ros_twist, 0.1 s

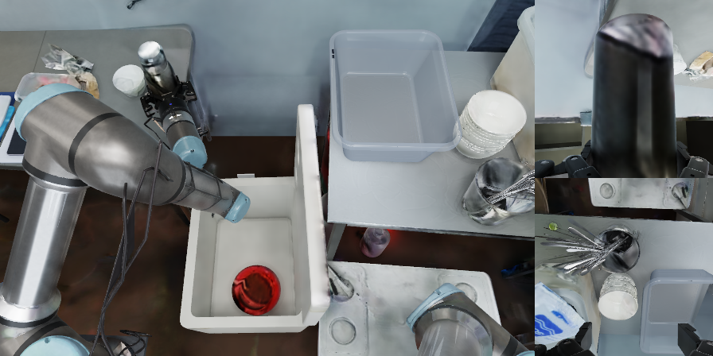R 371 -463 1218, 48 -2 -87, 2 100 -1, 88. L 725 353 912, 89 42 -19, -42 91 1, 77. Camera 6 -1 1728, 46 6 -89, 3 -100 -5

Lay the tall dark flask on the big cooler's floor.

right_twist: {linear: {x: 0.000, y: 0.000, z: 0.000}, angular: {x: 0.00, y: 0.00, z: 0.00}}
right_gripper: {position: 0.088}
left_twist: {linear: {x: -0.033, y: -0.163, z: -0.307}, angular: {x: -0.36, y: 0.23, z: -0.20}}
left_gripper: {position: 0.038}
